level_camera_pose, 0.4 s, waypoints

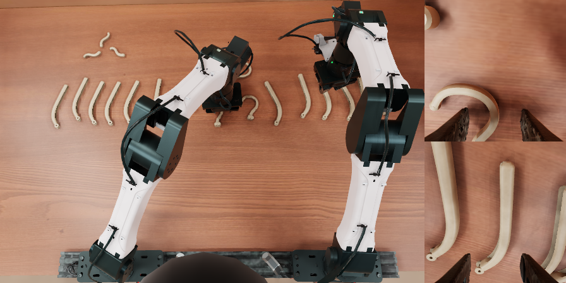R 285 872 436, 0 100 -9, 97 2 24, 39. L -1 916 396, 0 100 0, 100 0 7, 40. Camera 930, -3 95 31, 100 3 0
R571718359500600491597502524039 L500729349500600500600500507040

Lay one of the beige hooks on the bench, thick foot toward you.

R572718360502600492597500526039 L500729349500600500600500507039
